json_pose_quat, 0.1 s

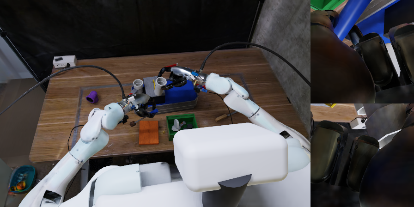R 521 30 267, -7 89 -44, -98 -14 -12, 47, tips 32 -130 246, 33 -191 247, 32 -137 143, 51 -142 133, 63 -144 118. L 392 84 221, -10 -48 -87, 99 -11 -5, 15, tips -38 153 232, -40 178 232, -17 148 143, 1 155 132, 19 160 122. Camera -149 142 1039, 58 -7 -81, -12 -99 0
{"right": {"position": [0.521, 0.030, 0.267], "rotation": [0.384, -0.661, 0.534, 0.362], "gripper": 0.047, "thumb": [0.032, -0.130, 0.246], "index": [0.033, -0.191, 0.247], "middle": [0.032, -0.137, 0.143], "ring": [0.051, -0.142, 0.133], "little": [0.063, -0.144, 0.118]}, "left": {"position": [0.392, 0.084, 0.221], "rotation": [0.151, 0.718, 0.648, -0.204], "gripper": 0.015, "thumb": [-0.038, 0.153, 0.232], "index": [-0.040, 0.178, 0.232], "middle": [-0.017, 0.148, 0.143], "ring": [0.001, 0.155, 0.132], "little": [0.019, 0.160, 0.122]}}

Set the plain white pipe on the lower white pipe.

{"right": {"position": [0.543, 0.058, 0.279], "rotation": [0.402, -0.652, 0.534, 0.357], "gripper": 0.000, "thumb": [0.032, -0.129, 0.246], "index": [0.034, -0.191, 0.247]}, "left": {"position": [0.393, 0.105, 0.196], "rotation": [0.111, 0.721, 0.665, -0.160], "gripper": 0.000, "thumb": [-0.039, 0.153, 0.232], "index": [-0.040, 0.177, 0.232]}}
